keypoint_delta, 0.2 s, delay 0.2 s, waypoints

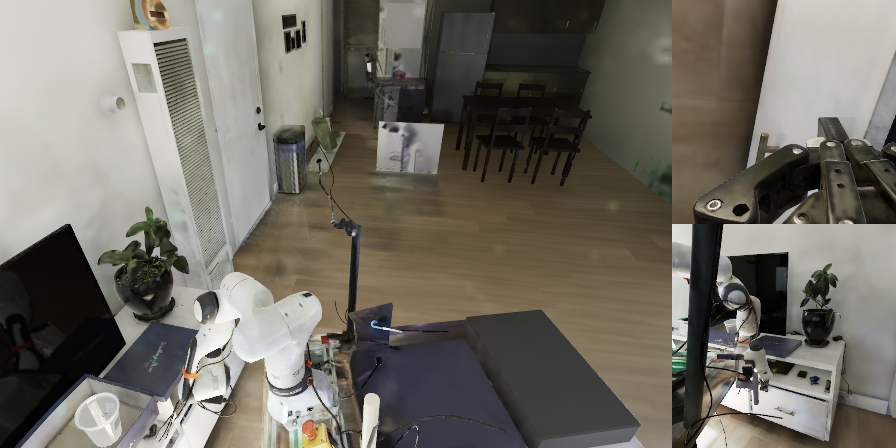R -573 1488 973, -29 96 5, -96 -29 -2, 0. Camera 1743, 0 52 85, 100 0 0

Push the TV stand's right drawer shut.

R545452491554511499476495497
